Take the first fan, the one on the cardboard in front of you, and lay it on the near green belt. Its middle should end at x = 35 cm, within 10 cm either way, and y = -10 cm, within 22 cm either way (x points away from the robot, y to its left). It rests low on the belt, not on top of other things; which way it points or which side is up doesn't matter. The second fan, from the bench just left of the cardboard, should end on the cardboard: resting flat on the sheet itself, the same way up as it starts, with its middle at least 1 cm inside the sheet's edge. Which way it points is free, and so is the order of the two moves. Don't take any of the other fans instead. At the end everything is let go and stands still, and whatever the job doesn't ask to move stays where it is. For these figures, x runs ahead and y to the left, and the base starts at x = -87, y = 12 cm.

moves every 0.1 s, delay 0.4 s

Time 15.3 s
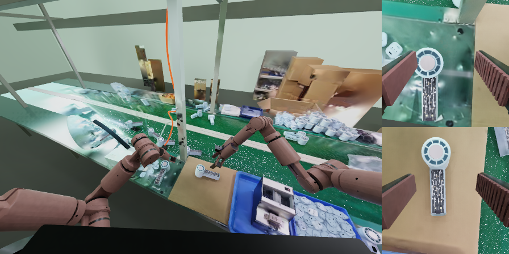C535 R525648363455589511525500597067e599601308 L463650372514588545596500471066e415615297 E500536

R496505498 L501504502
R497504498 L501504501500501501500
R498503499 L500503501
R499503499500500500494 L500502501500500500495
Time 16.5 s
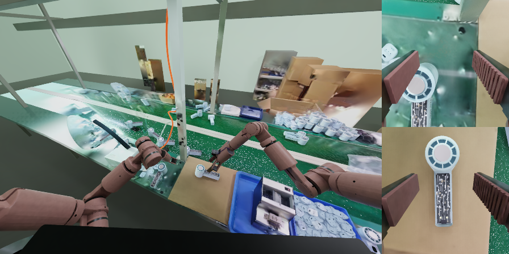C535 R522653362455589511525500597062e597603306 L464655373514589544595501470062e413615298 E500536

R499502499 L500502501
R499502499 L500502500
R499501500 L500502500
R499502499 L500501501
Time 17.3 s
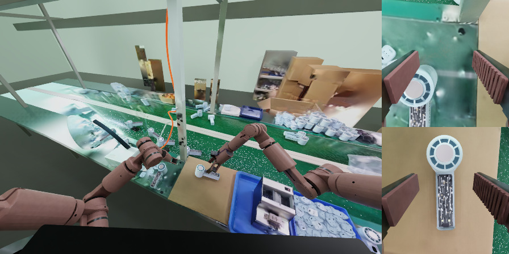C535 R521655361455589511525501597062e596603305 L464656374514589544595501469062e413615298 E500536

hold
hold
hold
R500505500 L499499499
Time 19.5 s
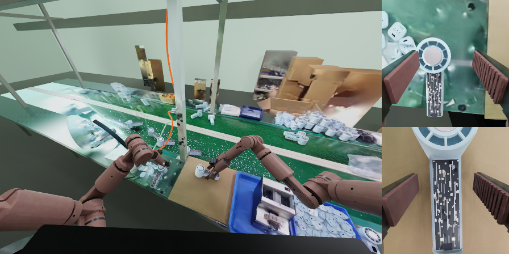C535 R520670361455588513526500596062e596608300 L454655364512593535594500467062e409616297 E500536

L492505492497501501500
L492506492497501501500
L495509494
L496512496498500500500
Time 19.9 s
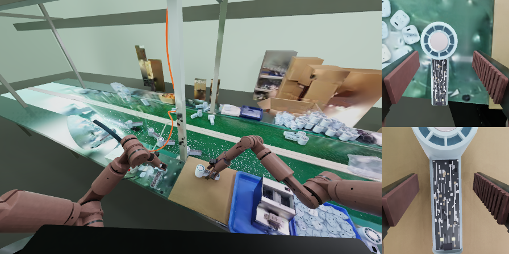C535 R520670361455588513526500596062e596608300 L450656361512594533594500467062e408618296 E500536

L498513498
L499514500
L499514500
L499509499
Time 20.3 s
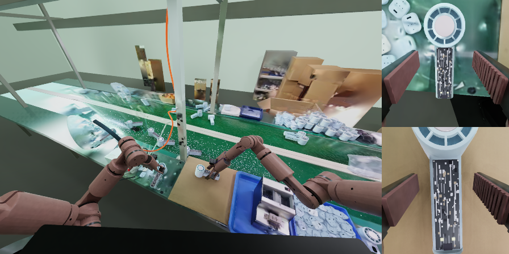C535 R520670361455588513526500596062e596608300 L448660358511595529594499466062e406619294 E500536

L500510499
L500513500
L499514499
L500509499
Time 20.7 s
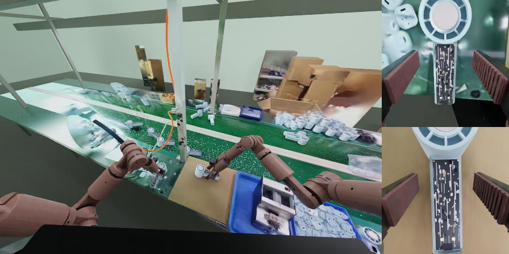C535 R520670361455588513526500596062e596608300 L447665358511595529594499466062e404620292 E500536

L500506500
L500507500
R500500500500500500460 L499505499500500500460
R500500499500500500460 L499502500500500500460
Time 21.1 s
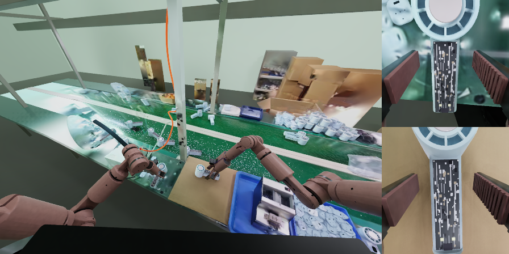C535 R520670361455588513526500596062e596608300 L447670358511595528594499466062e403621290 E500536

R500500500500500500460 L500500500500500500460
R500500500500500500469 L500499500500500500469
R500500500500500500470 L500500500500500501470
R500500500500500500470 L500500500500500500470
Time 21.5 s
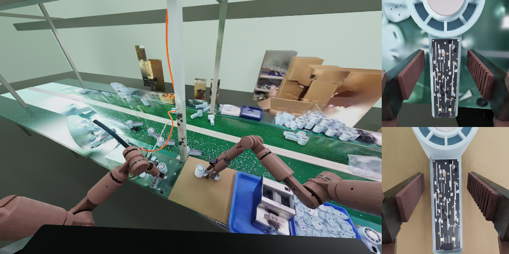C535 R520670361455588512526500597031e596608300 L447672358511595529594499466031e402622290 E500536

hold
R500496500 L500497500
R500493500 L500493500
R506487506500504500490 L508487499500504500490
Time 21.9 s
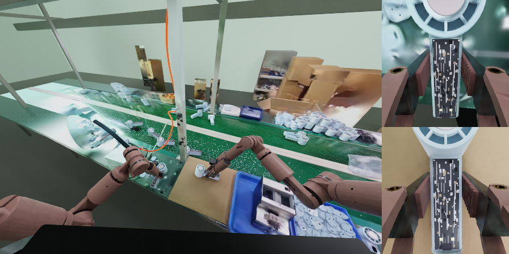C535 R520670361455588512526500597031e596608300 L447672358511595529594499466031e402622290 E500536

R511482511500508500490 L516481499500507500490
R519479519500511500490 L526478499501510500490
R526478524500513500490 L533477499501512500490
R527477526501514500490 L535476499500512500490
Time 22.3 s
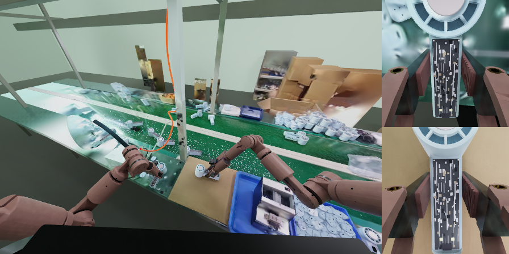C535 R521667361455589513528500596031e597608301 L448669357511595528593500464031e404621291 E500536

R527477526501514500490 L535476498500512500490
R522481521500511500490 L528480499500511499490
R516486515500509500490 L521485500500509499490
R508493507500505500490 L510493500501504500490
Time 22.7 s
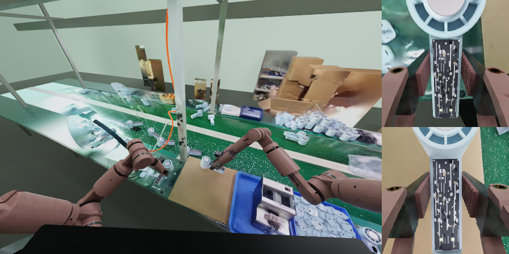C535 R533657372460589523549500587031e601606303 L463658356516595526585500447031e410616298 E500536

R501499502 L502498500
hold
hold
hold
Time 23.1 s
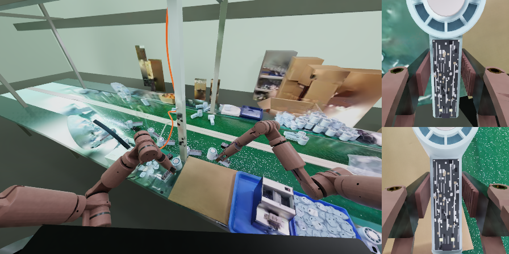C535 R539652376462589527558500582031e602604305 L470653355519595524579500438031e414612301 E500536

hold
R505500504500504500490 L505500500500503500490
R509501508500508500490 L510500500500506500490
R506501505500505500490 L507500499500504500490
R506502505500504500490 L507502500500503500490
R508504508500506500490 L509504500500504500490
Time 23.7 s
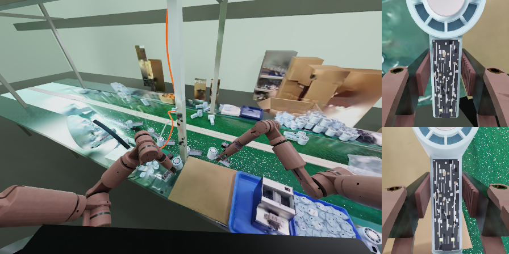C535 R539652377463589528560500580031e603604305 L470654355520595524578500437031e415612302 E500536

R510506509500507500490 L510503499500504500490
R510506508500507500490 L510503499500505500490
R509506508500506500490 L510504499500505500490
R506504506500504500490 L507503500
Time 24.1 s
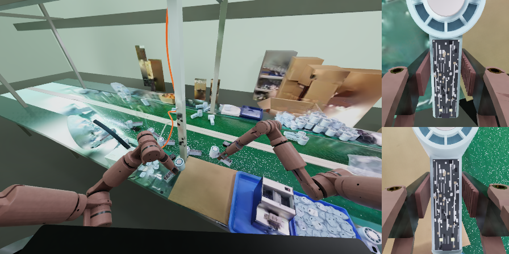C535 R543653380466589531567500575031e603605304 L474655355521595522573500432031e415611302 E500536

R506504505500504500490 L507503500500503500490
R508507507500506500490 L509504499500504500490
R509508507500506500490 L509505499500504500490
R509507507500506500490 L509505499500505500490
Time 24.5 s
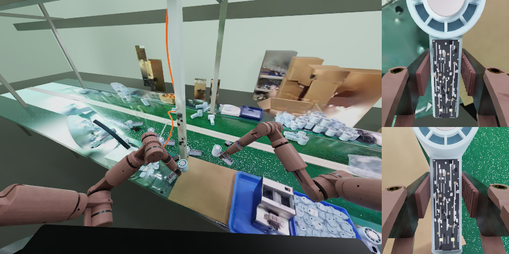C535 R547655383469589534573500568031e603606303 L478656354522595521569500428031e416611303 E500536

R509507507500506500490 L509505499500505501490
R507506507500505500490 L508504500500503500490
R508507507500505500490 L508504500500503500490
R509507507500505500490 L509505499500504500490
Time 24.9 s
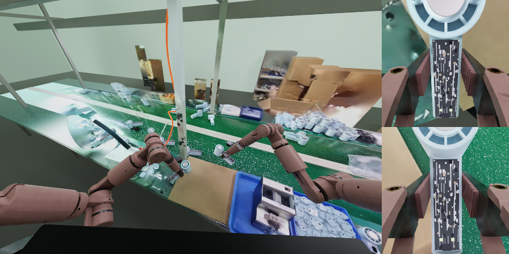C535 R551658387472588537579499561031e603607303 L482658354524595519564500423031e417610303 E500536

R509508507500506500490 L510504499500505500490e499496506
R508507508500506500490 L510505499500505500490e499495507
R508507507500506500490 L508505500500504500490
R507506507500505500490 L507504500500503500490
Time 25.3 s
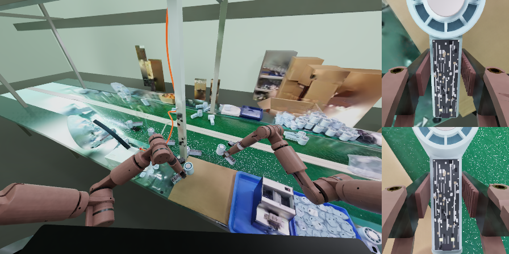C535 R555661390475588540584499555031e603607302 L485661353525595518560500420031e418609304 E500536

R508507507500505500490 L508504500500504500490
R508507506500506500490 L509505499500504500490
R507506506499505500490 L508505499500503500490
R506506506499505500490 L507504499500504500490
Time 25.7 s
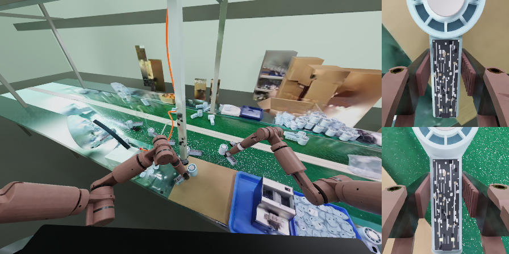C535 R558664393479588542588499547031e603608302 L489663353526595516554500416031e419607306 E500536

R506505505500505500490 L506503500500504501490
R505505505500504501490 L506503500
R505505504500503500490 L506502500500502500490
R504504503500502500490 L504502499e498497505
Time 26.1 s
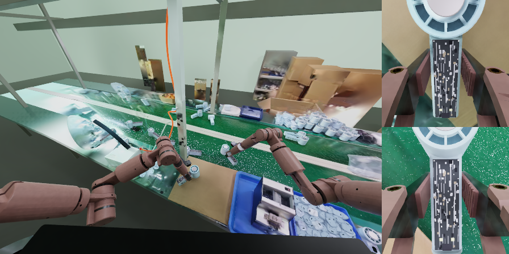C535 R562667395483589543592499540031e602608302 L493665352527595515549500413031e420606306 E500536

R502503502500502500490 L503503500500502500490e497497505
R502505501 L502503501
R502505502500502500490 L502503500
R502504501 L502503500500501500490
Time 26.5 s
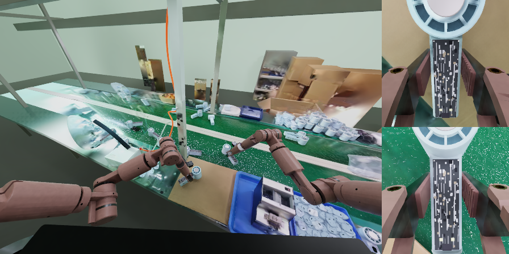C535 R564669397484588544594499535031e601608302 L496666352527595513546499411031e421605307 E500536

R501504501 L501503500
R501504501500501500490 L501502500
R501502501 L501502500500501500490
R501503501500501500490 L501502500
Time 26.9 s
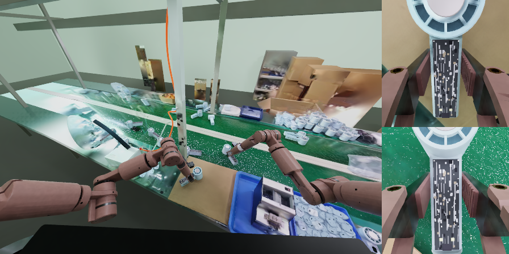C535 R565671398486588544595499533031e601608302 L496668352527595513544500410031e421604308 E500536

R501503501 L501501500
R501502500500501500490 L501501500500501500490
R501502500 L501502500
R501502501500501500490 L501502500
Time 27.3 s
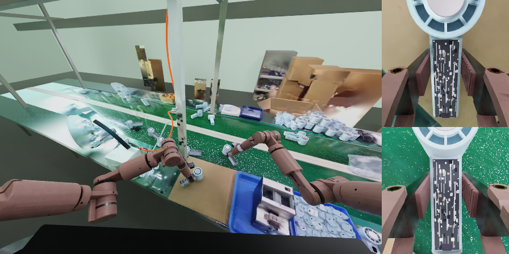C535 R565672399486588545595499531031e600608301 L497669352527595513543500410031e421604308 E500536

Le496498504
R500501500 Le495498504
R500502500 L499501500
R500503500 L500502500
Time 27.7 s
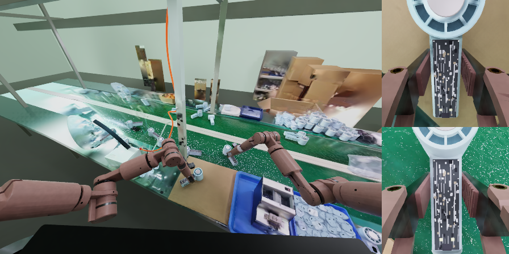C535 R566673399487588545595499530031e600608301 L497669352527595512543500410031e421604308 E500536

R500502500
R500502500 L500501500
R500502500 L500502500
R500503499 L500502500
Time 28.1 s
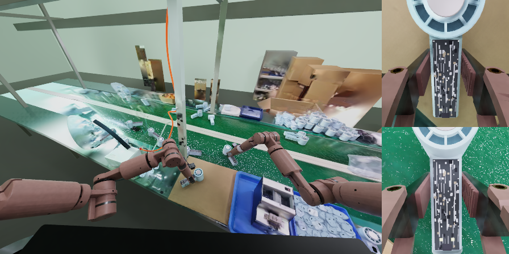C535 R566674399487588545595499530031e600608301 L498669352527595512542500409031e420603309 E500536

hold
hold
hold
hold
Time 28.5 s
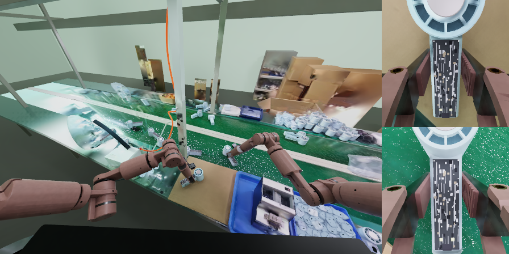C535 R566675399487588545596499530031e600608301 L498670352527595513542500409031e420604309 E500536

hold
R500500500500500500527 L500500500500501500527
R500500500500500500527 L500500500500500500527
R500500500500500500523 L500500500500500500523
R500499500500500500507 L500500500500500500506
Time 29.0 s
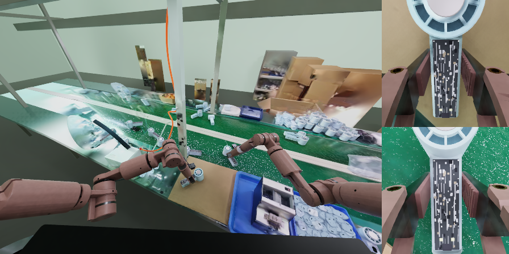C535 R566675399487588545596499530032e600608301 L498670352528595513542500409032e420604309 E500536

hold
hold
hold
R500493500500500500509 L500493500500500500509
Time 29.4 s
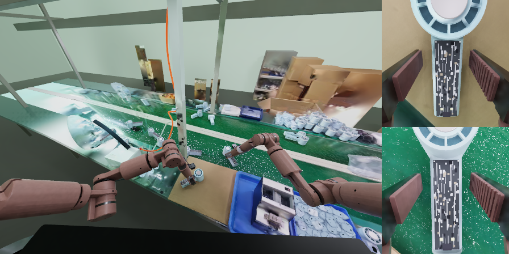C535 R566675399487588545596499530055e600608301 L498670352528595512542500409056e420603309 E500536

R500487500500500500509 L500486500500500500509
R502476497500500500514 L498475499500500500515
R503466494500500500510 L496466498500500499510
R504463491500500500515 L494464498500500499515
R505463487500500500510 L492464497500500500510
R504472490501500500507 L494471498501500500507
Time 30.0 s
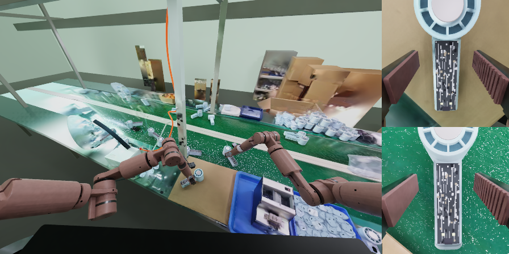C535 R566669398487589544595499530066e600608301 L497664351527595512542500409066e420602310 E500536

R503482493 L496481499
R502491496 L498491499
R501497499 L500498500
hold
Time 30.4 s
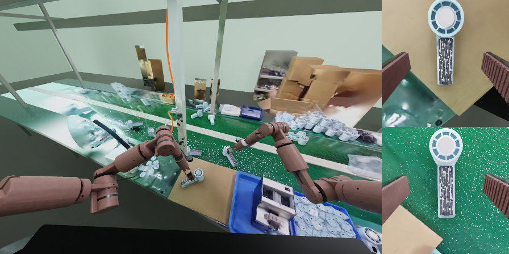C536 R567654394487588545595499530080e603607302 L494650350528595513541500409080e420600313 E500536

hold
hold
hold
hold
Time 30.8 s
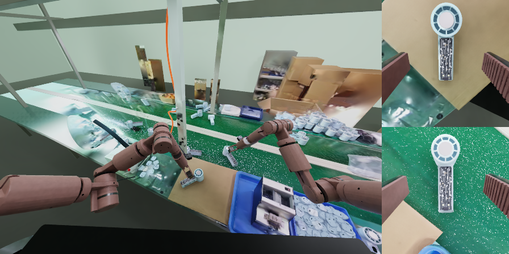C536 R568652392487588545595499530080e604607302 L494648350528595513541500409080e420599313 E500536

hold
hold
hold
hold
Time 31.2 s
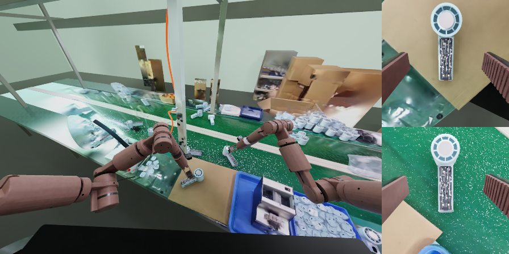C536 R568652392487588545595499530080e604607302 L494648350528595513542500409080e420599313 E500536

hold
hold
hold
hold
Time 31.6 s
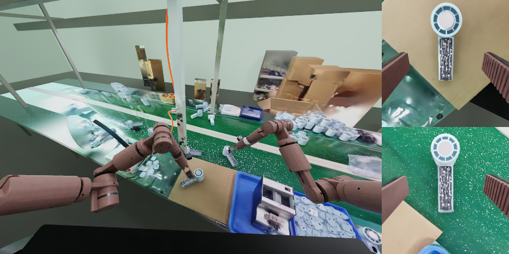C536 R568652392487588545595499530080e604607302 L494648350528595513542500409080e420599313 E500536

hold
hold
hold
hold
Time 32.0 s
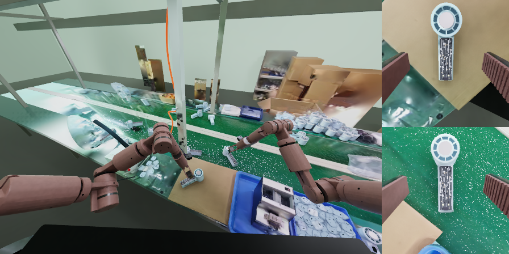C536 R568652392487588545595499530080e604607302 L494648350528595513542500409080e420599313 E500536

done
